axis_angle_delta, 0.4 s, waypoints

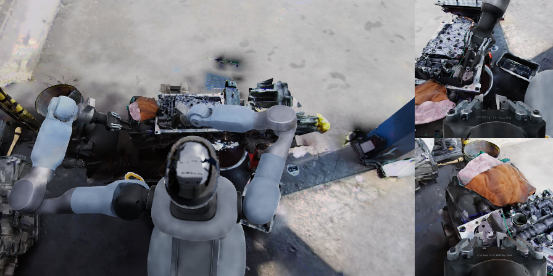R 482 207 668, 25 64 -73, 93 -36 1, 24. L 385 351 773, 16 -69 -71, -97 -23 0, 23. Camera -182 -42 1813, 46 2 -89, 7 -100 1

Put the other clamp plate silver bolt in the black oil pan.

right position: 0.2 -0.1 -0.1; rotation: -0.71 -0.41 -0.57 0.2; gripper: 0.0
left position: 0.0 0.0 0.0; rotation: 0.77 0.23 -0.60 0.5; gripper: 2.4
